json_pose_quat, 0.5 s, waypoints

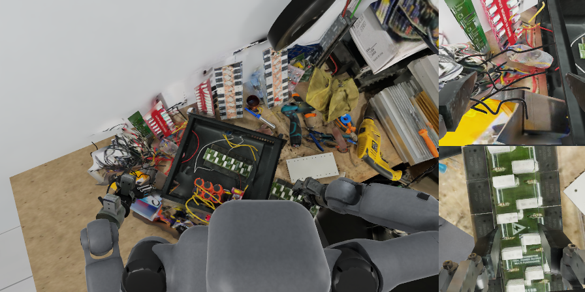R 236 -225 51, 11 23 -97, 90 -43 0, 42. L 298 338 183, 80 -20 -57, -25 -97 -2, 88. Camera 38 56 1267, 31 2 -95, 3 -100 -1
{"right": {"position": [0.236, -0.225, 0.051], "rotation": [0.070, -0.838, -0.530, -0.108], "gripper": 0.042}, "left": {"position": [0.298, 0.338, 0.183], "rotation": [0.051, 0.879, -0.116, 0.459], "gripper": 0.088}}

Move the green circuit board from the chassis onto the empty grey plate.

{"right": {"position": [0.235, -0.229, 0.045], "rotation": [0.069, -0.838, -0.532, -0.104], "gripper": 0.058}}
